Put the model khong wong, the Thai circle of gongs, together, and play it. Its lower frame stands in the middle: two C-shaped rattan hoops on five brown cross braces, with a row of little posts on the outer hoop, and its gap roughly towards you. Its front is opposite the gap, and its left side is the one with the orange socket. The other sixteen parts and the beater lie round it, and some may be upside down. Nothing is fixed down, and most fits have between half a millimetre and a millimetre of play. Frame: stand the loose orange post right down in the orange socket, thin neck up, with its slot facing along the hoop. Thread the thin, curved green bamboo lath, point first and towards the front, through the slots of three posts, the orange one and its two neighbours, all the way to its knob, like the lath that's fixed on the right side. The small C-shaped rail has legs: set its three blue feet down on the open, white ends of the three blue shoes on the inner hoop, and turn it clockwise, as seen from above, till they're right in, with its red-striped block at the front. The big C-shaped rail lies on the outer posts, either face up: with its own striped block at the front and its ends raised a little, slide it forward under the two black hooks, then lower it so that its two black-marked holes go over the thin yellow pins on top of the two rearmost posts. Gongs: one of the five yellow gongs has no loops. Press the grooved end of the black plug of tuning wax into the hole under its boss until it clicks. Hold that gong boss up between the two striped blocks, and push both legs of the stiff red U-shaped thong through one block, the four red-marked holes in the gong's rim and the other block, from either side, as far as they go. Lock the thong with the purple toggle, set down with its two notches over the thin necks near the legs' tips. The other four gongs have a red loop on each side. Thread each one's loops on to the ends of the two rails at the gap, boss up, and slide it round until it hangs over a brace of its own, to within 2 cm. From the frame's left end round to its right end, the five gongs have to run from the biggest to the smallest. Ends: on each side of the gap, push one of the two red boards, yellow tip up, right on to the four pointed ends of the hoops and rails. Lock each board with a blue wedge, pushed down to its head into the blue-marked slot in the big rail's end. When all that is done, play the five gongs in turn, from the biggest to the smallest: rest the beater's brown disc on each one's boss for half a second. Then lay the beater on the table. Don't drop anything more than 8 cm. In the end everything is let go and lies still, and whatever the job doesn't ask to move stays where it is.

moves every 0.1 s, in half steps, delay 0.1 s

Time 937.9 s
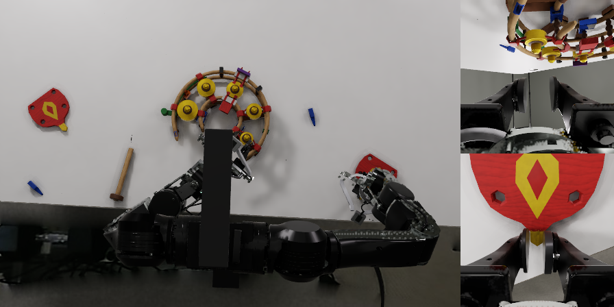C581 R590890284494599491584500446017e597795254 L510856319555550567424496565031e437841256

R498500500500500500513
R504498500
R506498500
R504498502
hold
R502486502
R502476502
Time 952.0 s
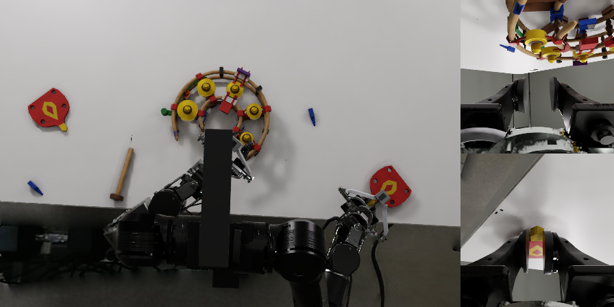C581 R595886281551576540440499580016e550828213 L510856319555550567424496565031e437841256

R500506500
R500504502
R500504502500498498490
R500504502
R498506500
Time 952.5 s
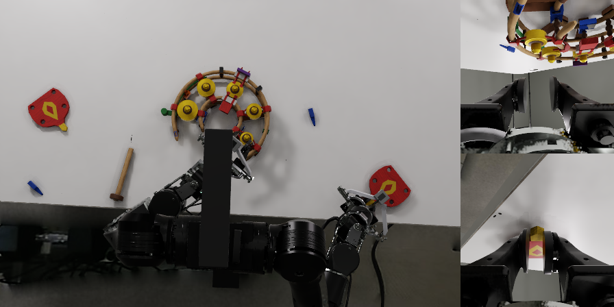C581 R595888281551576540440499580016e550828213 L510856319555550567424496565031e437841256

R500506500
R500506500
R500504500
R500504502
R500504502
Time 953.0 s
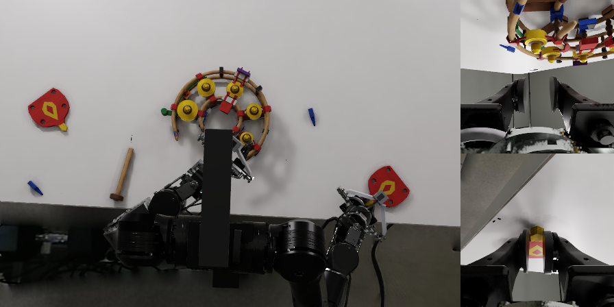C581 R595889281551576540440499580016e550829213 L510856319555550567424496565031e437841256

hold
hold
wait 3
R500502500500498500516
R500502500500498500516
R500500498500500500513
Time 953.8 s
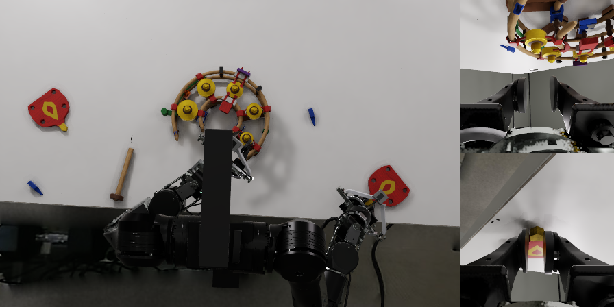C581 R595889281551576540439499579030e550829214 L510856319555550567424496565031e437841256

hold
hold
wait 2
R500488498
R498476496
R498468496
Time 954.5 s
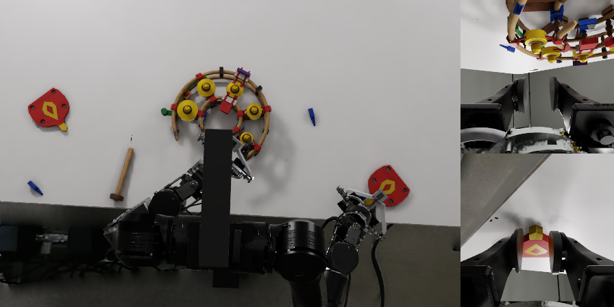C581 R594887282551576541439498579030e550828213 L510856319555550567424496565031e437841256

R502468494
R502468494
R504478496
R502478496500502498507
R500474494498502498507
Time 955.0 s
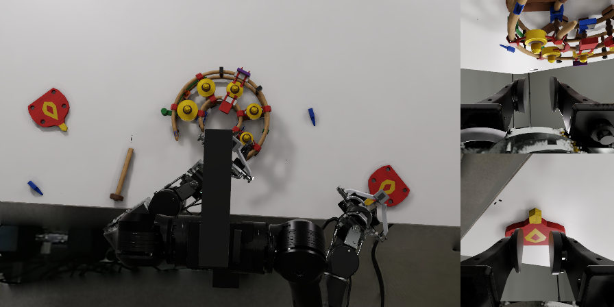C581 R594882280551576540439499579033e550826210 L510856319555550567424496565031e437841256

R498466496500500498505
R500466496
R502466494
R502478496
R504490498e490504500
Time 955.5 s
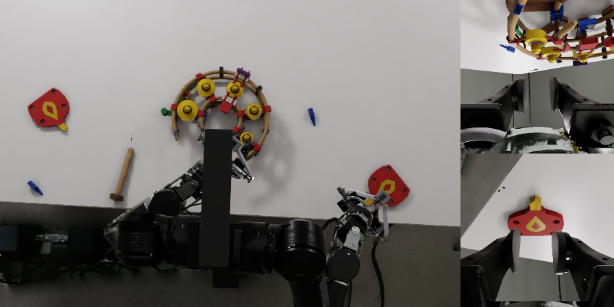C581 R593875280551576541439498580038e551825208 L510856319555550567424496565031e437841256

R502498498e490506504
hold
hold
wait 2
R503494516502494494500e506502506
R510482552505480482500e521506517
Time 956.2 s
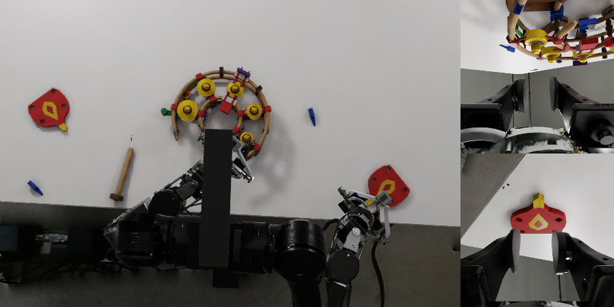C581 R594875279552575540439500579038e552825210 L510856319555550567424496565031e437841256

R510462606515458465500e541510534
R505436656524436447500e560512552
R482416687529420437500e575508567
R448400696531408429500e583502579
R414394686533400427500e588492584
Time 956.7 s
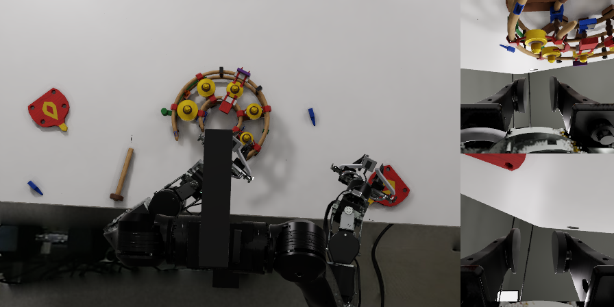C581 R590858315544539581410524538038e563826220 L510856319555550567424496565031e437841256

R384404657531398429500e586480584
R375428615525400431500e579470581
R379454573515408437500e569464571
R404480538508424448500e556462558
R433494517504442460500e544466544
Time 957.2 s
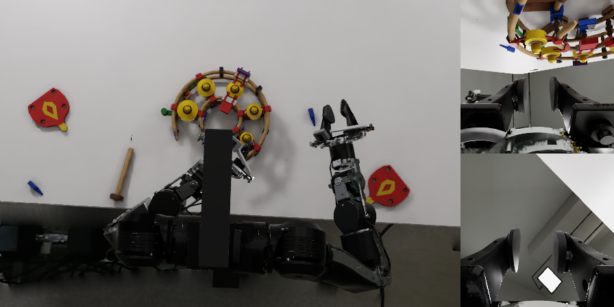C581 R560843340479513597431568476038e579822236 L510856319555550567424496565031e437841256

R466502505501464474500e527476527
R490502502499486488500e513488513
hold
R502504500
R504502500
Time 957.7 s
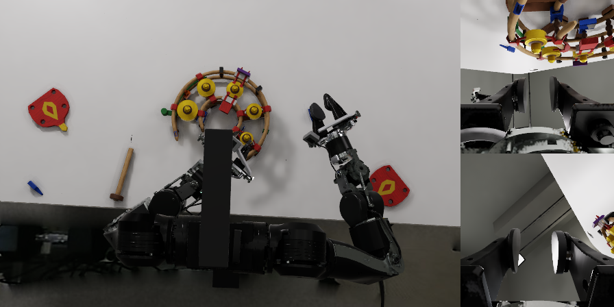C581 R555843341466515593443575467038e584818241 L510856319555550567424496565031e437841256

R504502500
R504502500
hold
hold
R496504500500496498500e502498502
R488512499500488492500e504496508
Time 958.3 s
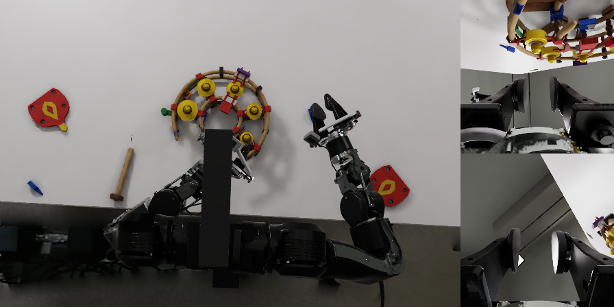C581 R555843341466516593444576466038e584818241 L510856319555550567424496565031e437841256

R478522495497476484500e511490516
R469536487495464476500e515484523
R469550477493454470500e519478529
R476568463487446465500e523474535
R494580448480442461500e526468537
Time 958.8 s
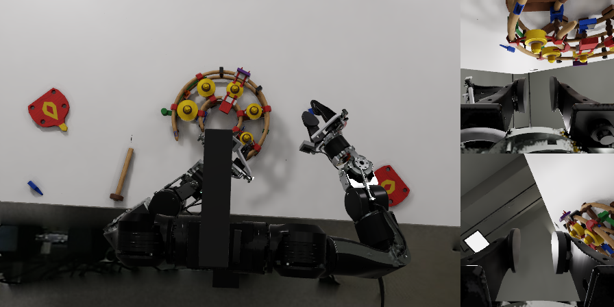C581 R547854335441530575475582448038e587814246 L510856319555550567424496565031e437841256

R517588431472440457500e526462537
R547590416464442455500e525458535
R576584403458446456500e525456533
R606570391452452456500e523454529
R625552385446460458500e521452523
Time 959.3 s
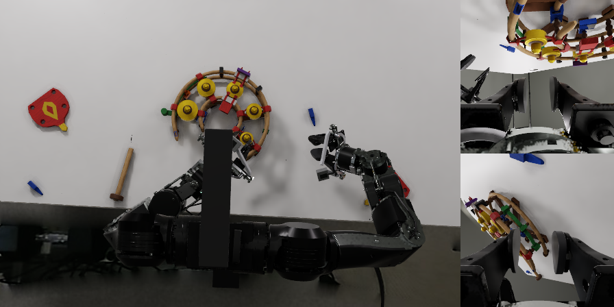C581 R558877311432570523535558426038e593805254 L510856319555550567424496565031e437841256

R637530388446470460500e519454519
R636508394448480462500e517458513
R624490407453488468500e514462509
R603480422461494474500e510468506
R578478443471498479500e508476504
